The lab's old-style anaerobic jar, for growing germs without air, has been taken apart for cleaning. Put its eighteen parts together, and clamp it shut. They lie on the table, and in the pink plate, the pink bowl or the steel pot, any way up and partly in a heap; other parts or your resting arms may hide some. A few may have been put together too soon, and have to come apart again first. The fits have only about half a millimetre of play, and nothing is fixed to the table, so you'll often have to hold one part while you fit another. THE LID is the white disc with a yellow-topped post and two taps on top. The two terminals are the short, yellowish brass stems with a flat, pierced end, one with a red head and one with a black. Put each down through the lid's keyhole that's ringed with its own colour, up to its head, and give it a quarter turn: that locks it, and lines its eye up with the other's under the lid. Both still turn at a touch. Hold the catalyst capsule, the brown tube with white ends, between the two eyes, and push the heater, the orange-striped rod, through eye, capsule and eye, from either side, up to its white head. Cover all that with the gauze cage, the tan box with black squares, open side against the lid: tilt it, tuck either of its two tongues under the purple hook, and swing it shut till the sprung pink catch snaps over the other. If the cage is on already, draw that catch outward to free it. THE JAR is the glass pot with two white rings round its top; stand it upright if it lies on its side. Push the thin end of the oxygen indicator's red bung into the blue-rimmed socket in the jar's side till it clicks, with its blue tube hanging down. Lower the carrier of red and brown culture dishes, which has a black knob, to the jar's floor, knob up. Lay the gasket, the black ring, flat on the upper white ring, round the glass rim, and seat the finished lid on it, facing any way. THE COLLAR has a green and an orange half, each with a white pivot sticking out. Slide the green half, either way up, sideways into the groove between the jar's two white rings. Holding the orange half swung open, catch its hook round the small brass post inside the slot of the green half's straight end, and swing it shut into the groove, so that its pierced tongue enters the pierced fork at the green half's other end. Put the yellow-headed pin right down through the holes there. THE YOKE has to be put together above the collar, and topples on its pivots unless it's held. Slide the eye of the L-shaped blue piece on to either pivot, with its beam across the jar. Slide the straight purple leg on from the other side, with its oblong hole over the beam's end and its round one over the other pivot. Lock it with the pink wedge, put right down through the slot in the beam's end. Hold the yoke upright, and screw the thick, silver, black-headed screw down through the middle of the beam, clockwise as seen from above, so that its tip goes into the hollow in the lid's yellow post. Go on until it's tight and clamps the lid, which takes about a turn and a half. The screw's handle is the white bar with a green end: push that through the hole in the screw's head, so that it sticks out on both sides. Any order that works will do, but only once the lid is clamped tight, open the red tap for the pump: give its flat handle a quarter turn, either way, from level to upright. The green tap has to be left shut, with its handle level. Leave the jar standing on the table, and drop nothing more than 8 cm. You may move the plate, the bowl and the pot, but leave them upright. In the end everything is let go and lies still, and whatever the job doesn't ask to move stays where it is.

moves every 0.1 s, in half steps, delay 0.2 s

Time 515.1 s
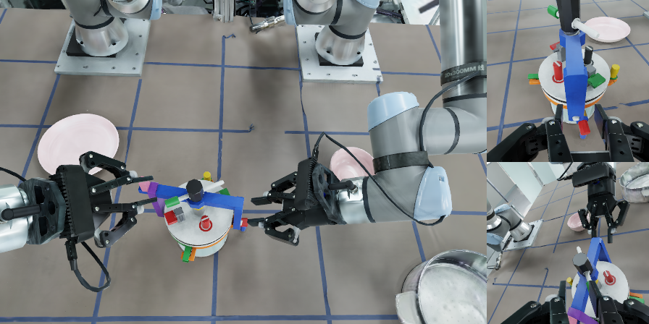C561 R471629309569554548521548415030 L513661312421560512516501599040

R494472498530514500500
R496484498518508500500
R498492498508504500500
R498496498
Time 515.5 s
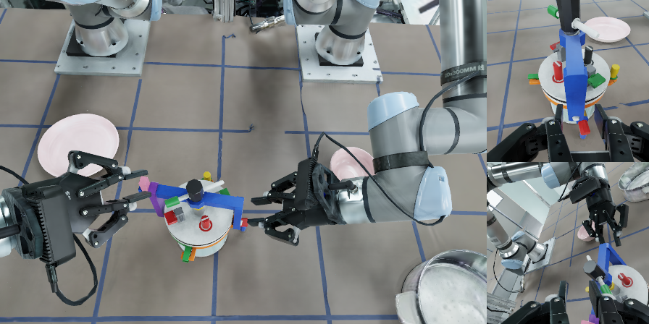C561 R470624308574543552514565426030 L513661312421560512516501599040

hold
hold
R496554494530512500500
R490670486594536500500
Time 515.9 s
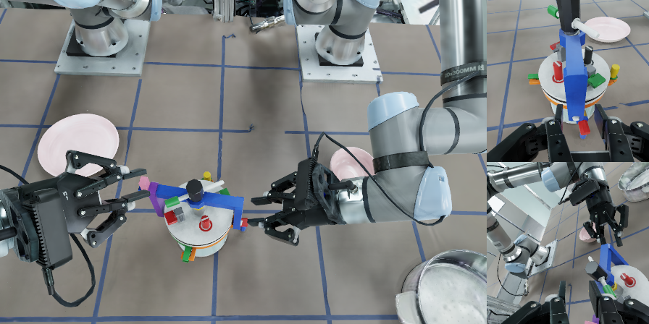C561 R470623308575542552513567427030 L513661312421560512516501599040

R484782488660558501500
R484760492646554502500
R488700496614540502500
R488672504598532502500
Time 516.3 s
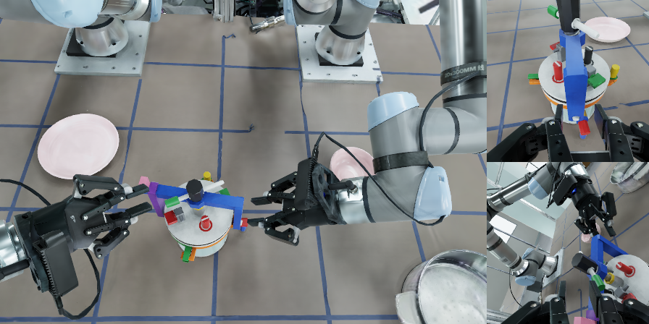C561 R469639307581525553506586450030 L513661312421560512516501599040

R494614506566520501500
R496578506544514501500
R498546504526508502500
R500524504514504500500
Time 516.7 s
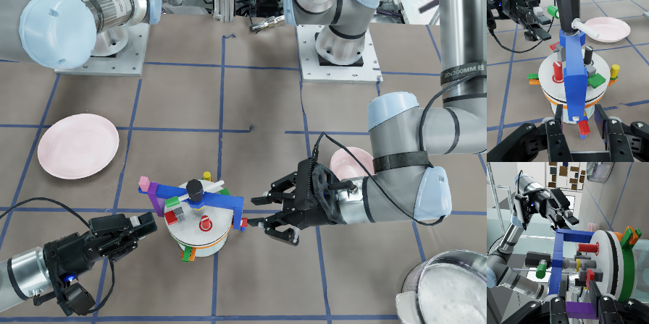C561 R467661306589504546500600492030 L513661312421560512516501599040

R500512502506502500500
R500506502
R500504502
hold
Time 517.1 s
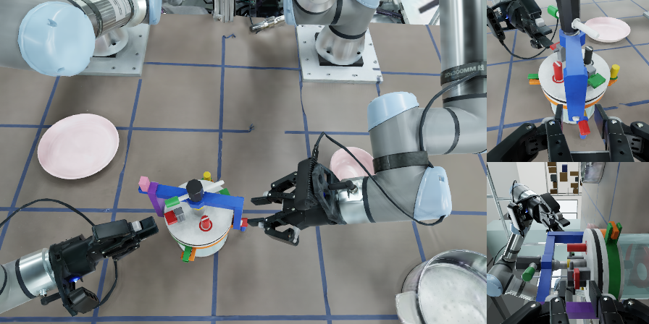C561 R467665307590500544500600500030 L513661312421560512516501599040

hold
hold
hold
hold
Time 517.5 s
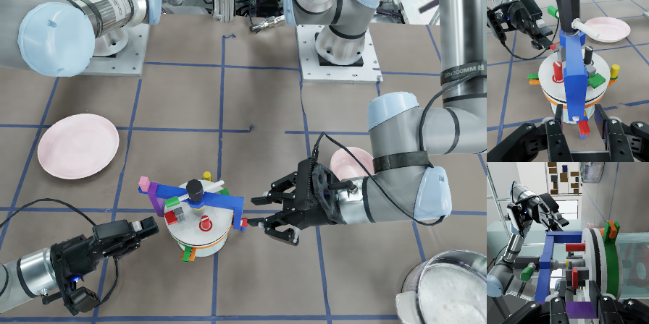C561 R467665307590500544500600501030 L513661312421560512516501599040

hold
R502496502500500500484
R506496502500500500484
R510496506500500500484
R514498508
R518498510500500500490
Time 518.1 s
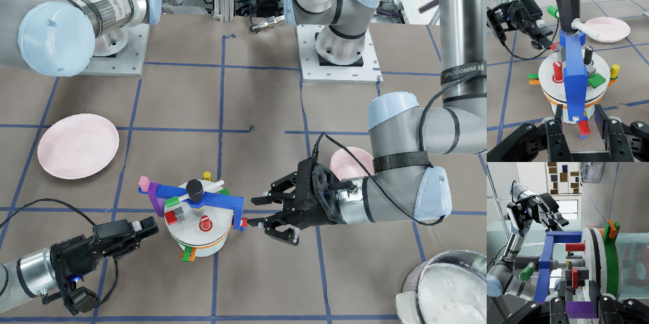C561 R467665307590500544500600500027 L513661312421560512516501599040

R520498510
R518498508
R518498508
R516500506
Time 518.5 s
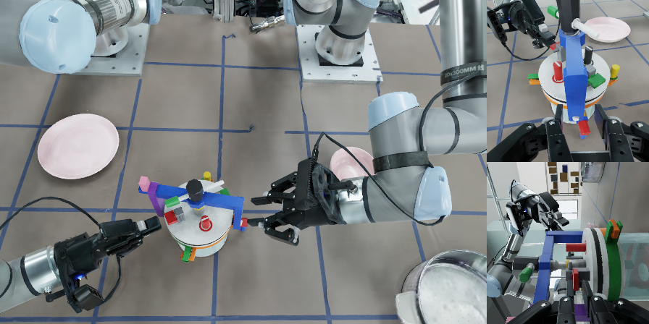C561 R469665308590500544500600500014 L513661312421560512516501599040

R514500506
R514500506
R512498506
R512498506
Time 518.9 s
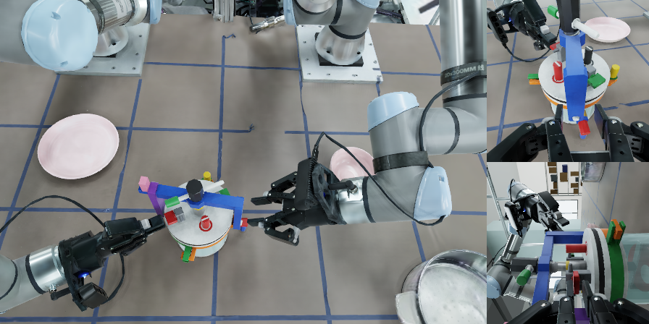C561 R471665309590500544500600500014 L513661312421560512516501599040

R510498506
R510498504
R510500504
R510500504
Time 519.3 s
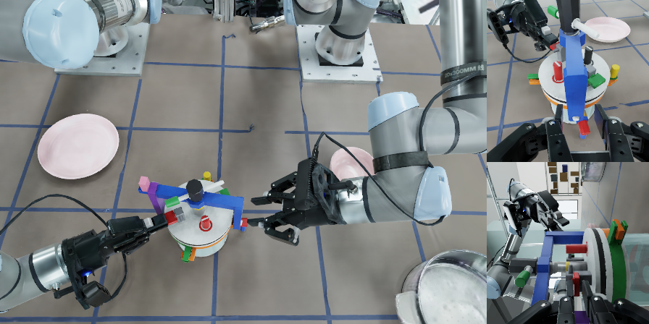C561 R472665309590500544500600500014 L513661312421560512516501599040

R508500504
R508498504
R508498504
R510498504
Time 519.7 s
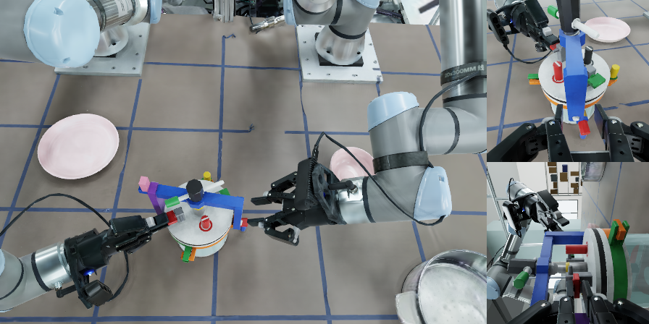C561 R473665310590500544500600500014 L513661312421560512516501599040

R510498504
R510500504
R508500504
R506500502
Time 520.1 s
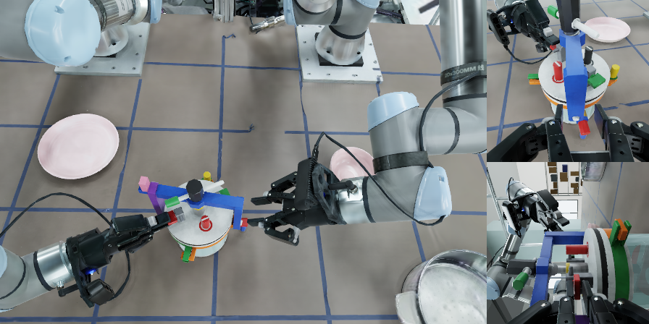C561 R473665310590500544500600500014 L513661312421560512516501599040

R504500502500500500486
R504498500500500500486
R504498500500500500486
hold
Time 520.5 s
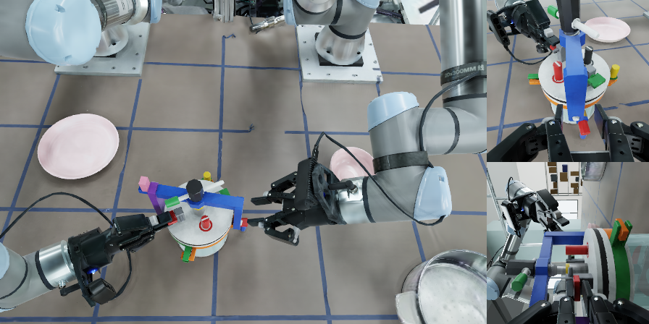C561 R474665310590500544500600500014 L513661312421560512516501599040

R502500500500500500492
R502498500502500500493
R500498500482500490493
R500498500462500481493
R500498500431500467493
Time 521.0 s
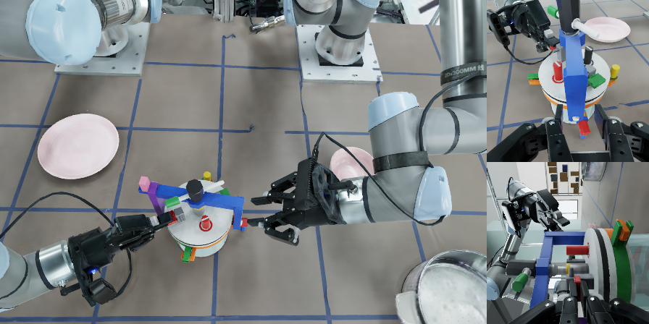C561 R474665310590500544500600500008 L513661312421560512516501599040

R500500500409500455493
R500500500391500448493
R500500500381500442493
R500500500377500440493
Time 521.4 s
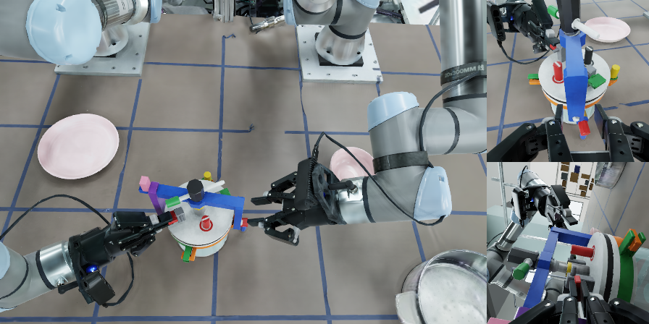C561 R474665310590500544512596476008 L513661312421560512516501599040

R500500500375500438493
R500500500373500438493
R500500500373500438493
R498500500385500444493
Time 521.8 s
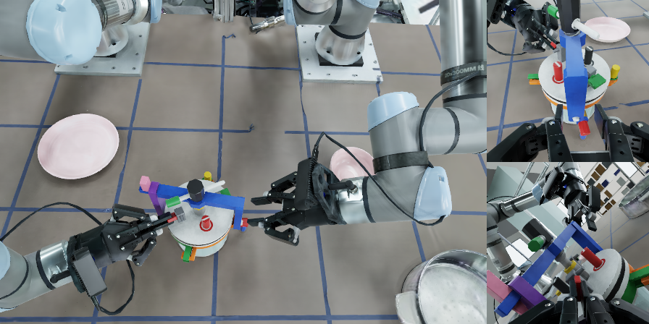C561 R474665310590500544532567433008 L513661312421560512516501599040

R498500500395500448493
R498500500425500463493
R498500500452500477493
R498500498474500486493
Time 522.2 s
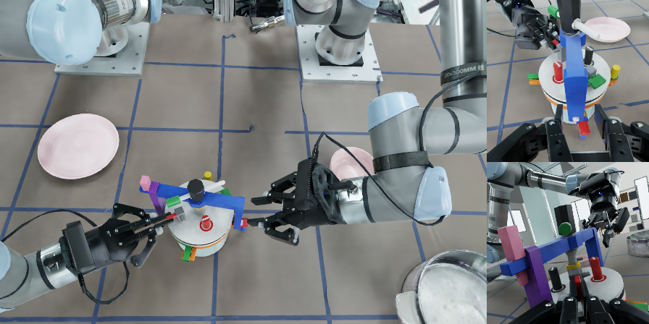C561 R474665310590500544543519412008 L513661312421560512516501599040

R498500498488500494493
R498500498494500496493
hold
hold
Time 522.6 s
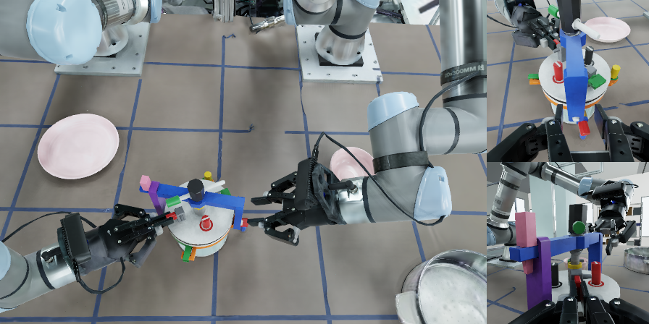C561 R474665310590500544544501410008 L513661312421560512516501599040

hold
R500500500500500500514
R500500500500500502509
R500500500500500502509
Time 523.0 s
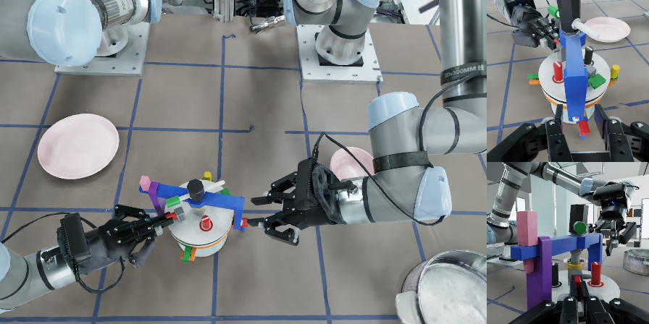C561 R474665310590500544544500410008 L513661312421560512516501599040

R500500500500500502509
R500500500500500500507
hold
R494500498
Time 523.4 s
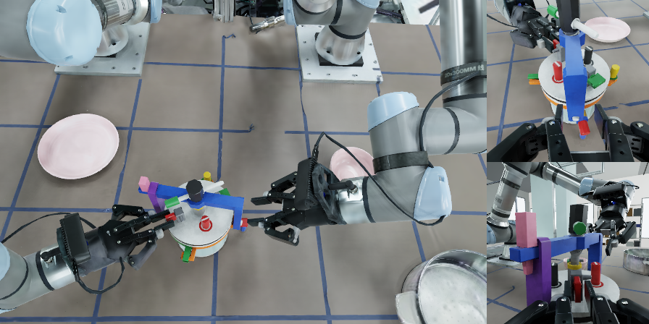C561 R474665310590500544544500410018 L513661312421560512516501599040

R490500496
R486500494
R484502492
R484502492
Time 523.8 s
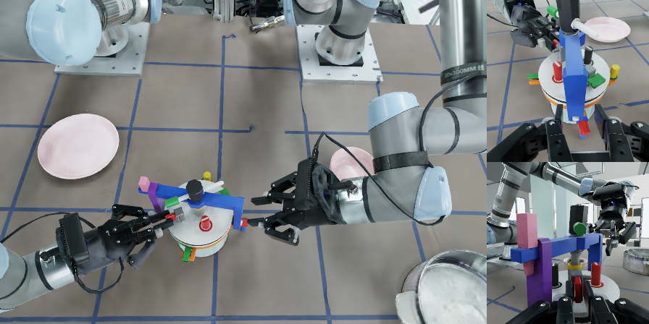C561 R474665310590500544544500410016 L513661312421560512516501599040

R484502492
R486502492
R488502494
R488502494
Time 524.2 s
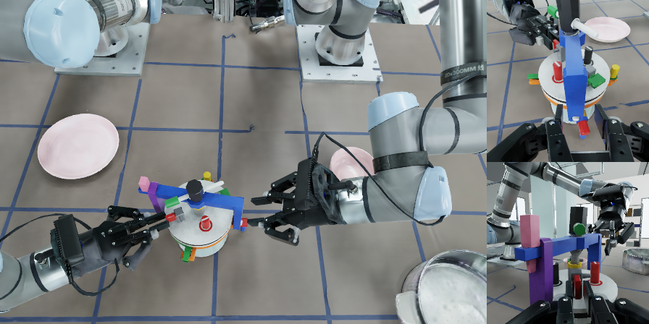C561 R472665309590500544544500410016 L513661312421560512516501599040

R490504494
R490504494
R490504494
R490502496
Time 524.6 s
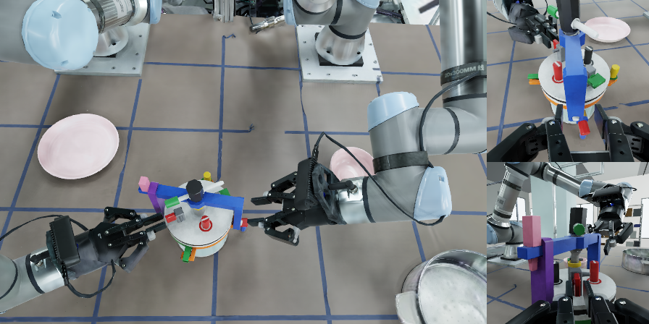C561 R471665309590500544544500410016 L513661312421560512516501599040

R492502496
R492502496
R492502496
R492504496
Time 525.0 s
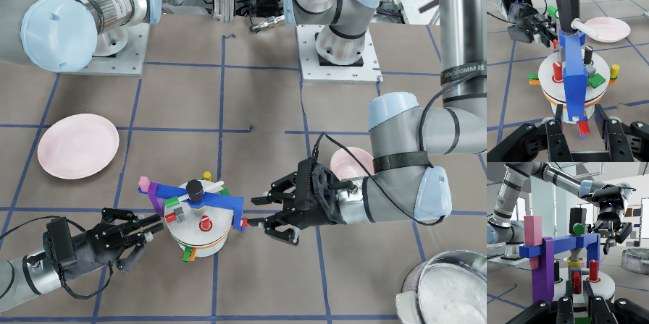C561 R469665308590500544544500410016 L513661312421560512516501599040

R492504496
R492504496
R492502496
R492502496
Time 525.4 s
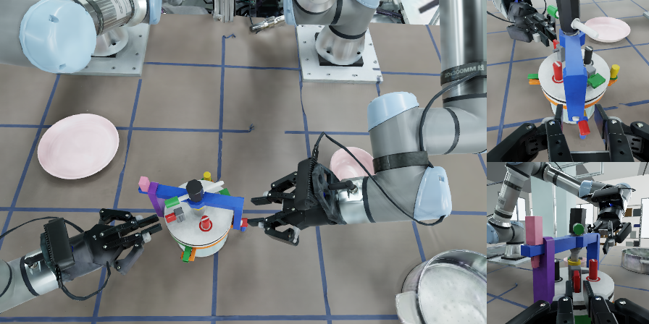C561 R469665308590500544544500410016 L513661312421560512516501599040

R494502496
R496502496
R498502498
hold
